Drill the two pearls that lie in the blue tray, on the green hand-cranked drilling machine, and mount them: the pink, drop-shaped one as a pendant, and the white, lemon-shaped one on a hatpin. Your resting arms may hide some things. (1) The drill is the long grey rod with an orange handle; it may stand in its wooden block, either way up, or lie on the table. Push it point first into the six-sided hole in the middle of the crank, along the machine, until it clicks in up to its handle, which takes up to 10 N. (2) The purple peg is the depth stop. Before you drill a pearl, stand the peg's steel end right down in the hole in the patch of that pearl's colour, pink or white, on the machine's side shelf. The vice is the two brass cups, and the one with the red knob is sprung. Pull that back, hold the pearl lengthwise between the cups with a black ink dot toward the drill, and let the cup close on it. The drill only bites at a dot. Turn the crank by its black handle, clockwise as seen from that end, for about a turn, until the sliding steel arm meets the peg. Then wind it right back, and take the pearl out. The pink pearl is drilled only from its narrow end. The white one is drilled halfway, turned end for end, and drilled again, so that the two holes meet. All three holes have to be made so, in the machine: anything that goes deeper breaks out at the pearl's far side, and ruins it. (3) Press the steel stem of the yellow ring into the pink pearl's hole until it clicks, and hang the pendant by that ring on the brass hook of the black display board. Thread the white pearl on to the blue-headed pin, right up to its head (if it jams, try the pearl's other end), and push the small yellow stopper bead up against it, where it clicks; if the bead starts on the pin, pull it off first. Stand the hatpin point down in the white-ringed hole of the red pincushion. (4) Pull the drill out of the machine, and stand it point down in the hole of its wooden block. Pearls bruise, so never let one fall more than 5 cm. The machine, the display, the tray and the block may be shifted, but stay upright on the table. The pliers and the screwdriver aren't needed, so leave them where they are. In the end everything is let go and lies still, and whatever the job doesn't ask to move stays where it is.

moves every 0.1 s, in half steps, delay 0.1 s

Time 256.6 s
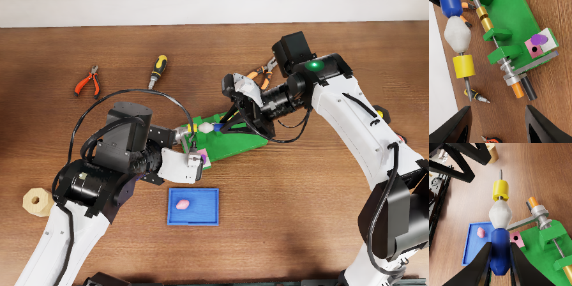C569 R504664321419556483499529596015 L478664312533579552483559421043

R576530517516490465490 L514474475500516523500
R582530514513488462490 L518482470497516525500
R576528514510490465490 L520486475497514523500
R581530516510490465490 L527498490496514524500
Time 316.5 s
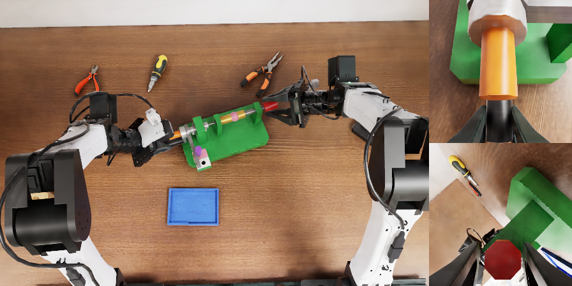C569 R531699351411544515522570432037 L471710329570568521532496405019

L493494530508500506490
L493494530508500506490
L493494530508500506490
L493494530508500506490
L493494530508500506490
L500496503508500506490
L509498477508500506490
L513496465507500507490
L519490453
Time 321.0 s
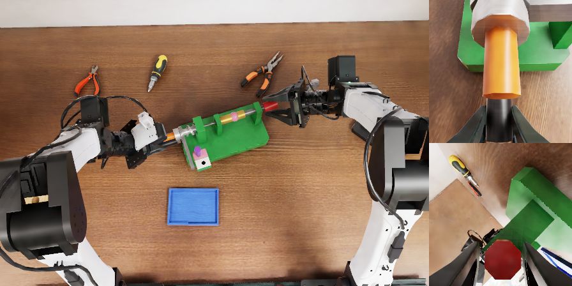C569 R531699351411544515522570432037 L467710329570567525532501405019

L501500490
L501500490497500506490
L501500490497500506490
L501500490497500506490
L503500492
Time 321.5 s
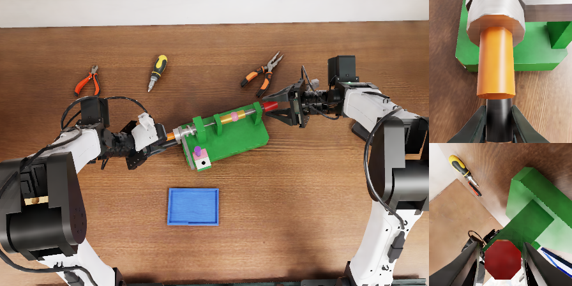C569 R531699351411544515522570432037 L467710328569568525532501405019

L501500493
L501498493
L503498492
L501498493
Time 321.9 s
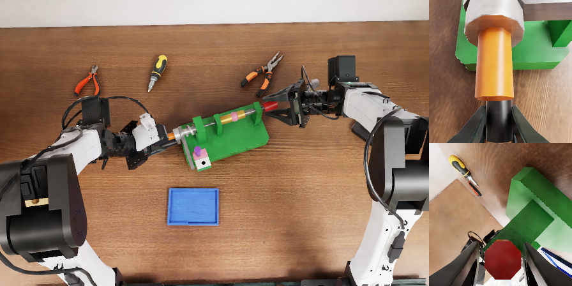C569 R531699351411544515522570432037 L467710328568569525532503405019

L501498493
L503498492
L503498492
L500498497
L499498504500500497490
L496496510
L497496508
L497496508
L499498504500500497524
L500500500500500497524
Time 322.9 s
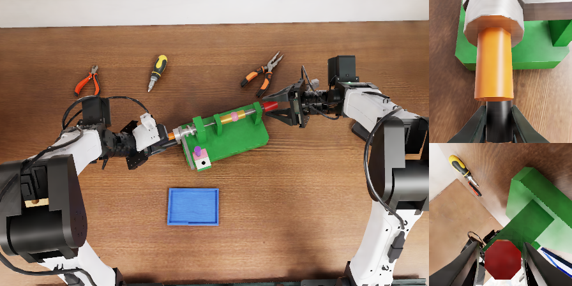C569 R531699351411544515522570432037 L467710328567570525532502405023

L500498503501500496516
L501492510504500496500
L501488516507500496500
L501488516507500496500
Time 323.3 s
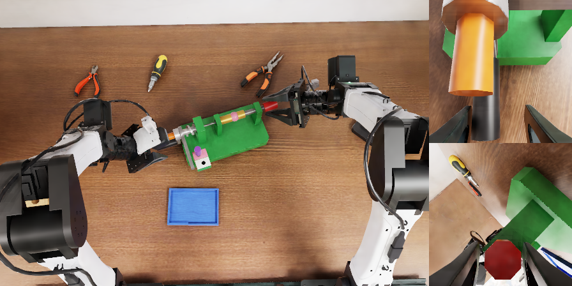C569 R531699351411544515522570432037 L467712326567571522532499405042

L500488517507500496500
L499486518507500496500
L499486518507500496500
L499486518507500496500
L499486518507500496500
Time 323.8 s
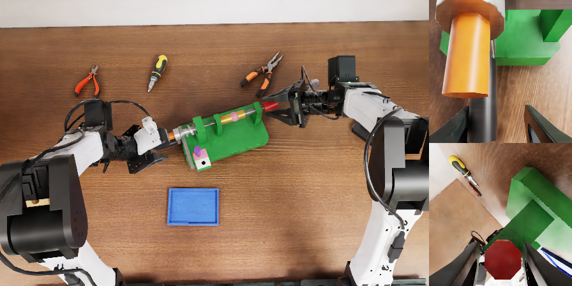C569 R531699351411544515522570432037 L467712326567570522532499405042

L499490513506500497500
L499494507
hold
hold
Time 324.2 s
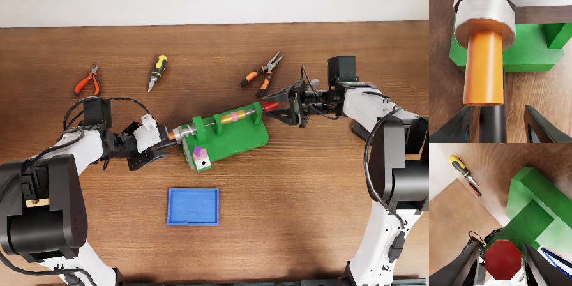C569 R531699351411544515522570432037 L468710328568569524532501405042

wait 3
R503500500 L484496496
R504500501 L470490490
R507500501 L460484486
R507500504 L459478487
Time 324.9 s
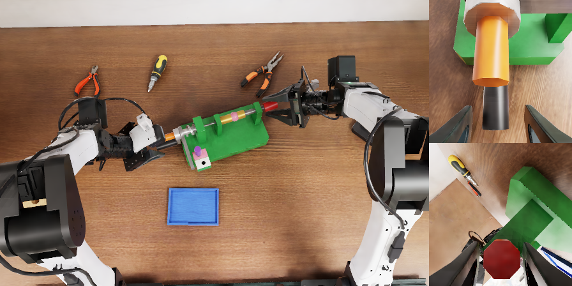C569 R531699350411544515522569431037 L464710327568569524534499406042

R507498507 L465452490503506508500
R506498509 L468428490501508516500
R504498510 L475434500506508517500
R503498508 L499438510506508523500
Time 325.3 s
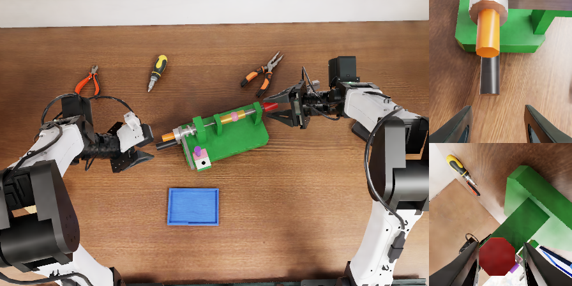C569 R531699350411544515523569431037 L459703324567571520533496406042

R503498508 L524446507498508527500
R503500506 L538442507496506530500
R501502504 L554446514496502533500
L559458517496498533500
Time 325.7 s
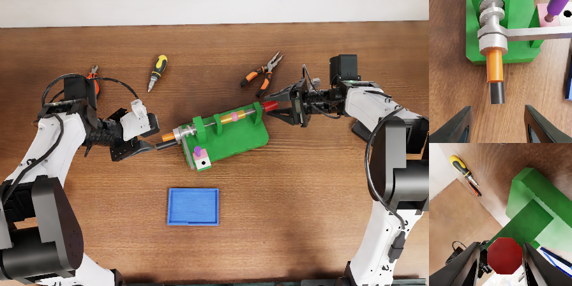C569 R532698351411544516523570432037 L463693326560578518528501404042

R500506500 L562472514493494532500
R500506497 L565484514494490531500
R500508497 L565494517497488531500
R500508497 L566502519497488531500
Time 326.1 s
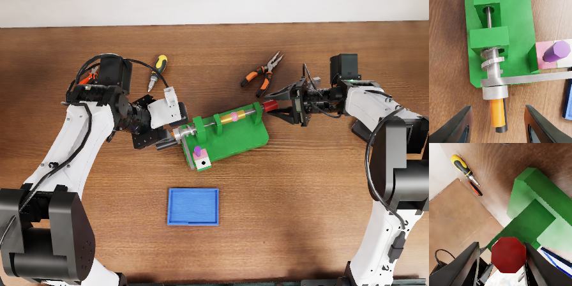C569 R532698351411543516523570433037 L475687329550585516525504403042

R500508497 L568508523500486531500
R499508499 L568518526501484530500
R500506500 L565522523501484530500
L565520526506484528500
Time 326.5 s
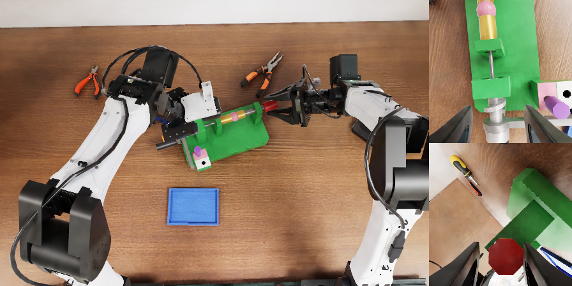C569 R532698351411544515523570432037 L489685333539590519525509404042

L564518527508484525500
L558516527510484524500
L540516523507486521500
L530522521507486518500
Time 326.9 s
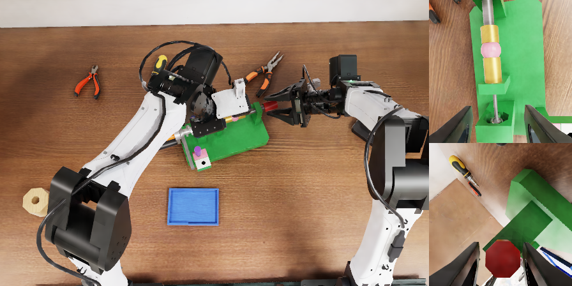C569 R532699351411544515523570432037 L501686336530592524527516405042

L523526517507488516500
L523528514506490514500
L521526513506492511500
L518522513506492511500
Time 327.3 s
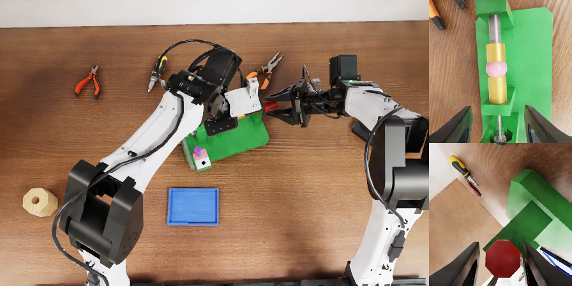C569 R532699351411544515523570432037 L506688339525593528529520406042

L514520511506492511500
L516520510504494510500
L516520510504494510500
L516520510504494510500
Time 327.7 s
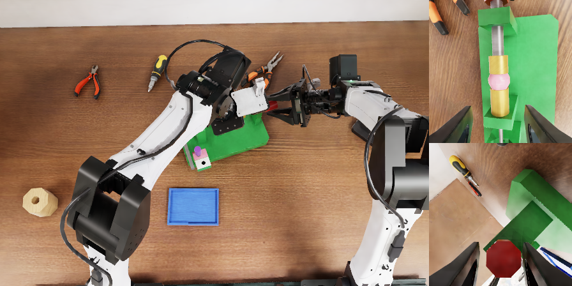C569 R532699351411544515523570432037 L509689340523593530530523407042

L513518507504494507500
L507516504504496507500
L503516503501496507500
L500516500500496508500
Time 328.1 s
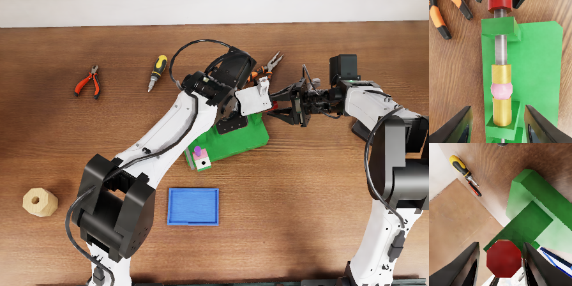C569 R532699351411544515523570432037 L510689341522592532531524408042

L501516499500496508500
L501516499500498508500
L501514499500498506500
L500508500
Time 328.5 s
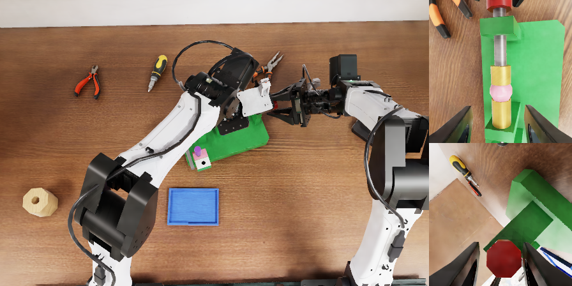C569 R532699351411544515523570432037 L511690341520593532531525408042

hold
hold
hold
hold
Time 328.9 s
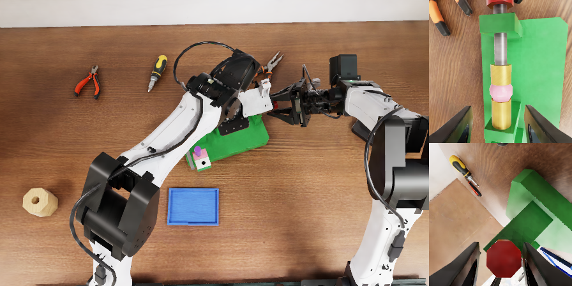C569 R532699351411544515523570432037 L510691341518593533531526409042

R500500500501500501472 L504514504
R500500500501500501472 L507524507
R500498500501500501486 L507532507
R500496500501500501488 L504530504
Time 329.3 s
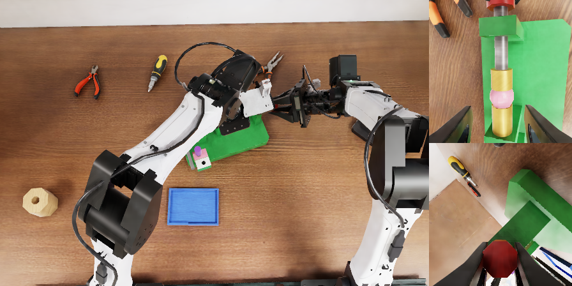C569 R532699351411544515523569431022 L511693343518593533531526409042

R500496500501500501488 L501526501
R500496500501500501488 L500522497
L500524497
L500526497
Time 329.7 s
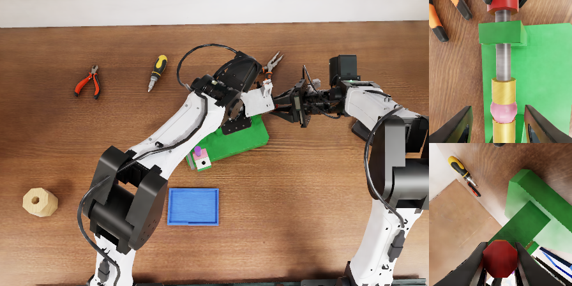C569 R532699351411544515523569431022 L512695344519592534532527409042

L499526496
L497524494
L497522494
L496520493
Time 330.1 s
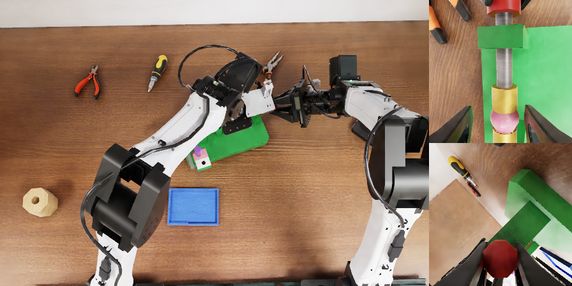C569 R532699351411544515523569431022 L513697345519592534532527409042

L494518491
L494516491
L494516491
L494514491
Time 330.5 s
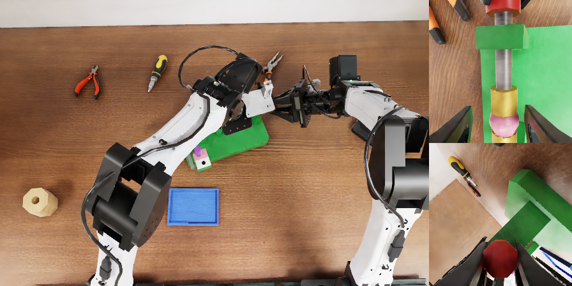C569 R532699351411544515523569431022 L513698345519592534531527409042

L497508494
L499504499
hold
hold
L499502499500500500468
